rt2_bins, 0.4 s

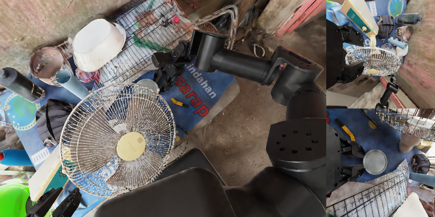R 454 -224 24, 9 52 -85, 99 -17 -1, 26. L 254 223 228, 44 -65 -61, -49 -75 44, 59. Camera 157 -37 793, 24 -17 -95, -57 -82 1

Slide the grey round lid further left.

0 128 132 128 128 128 128 179 128 128 128 128 128 128 73
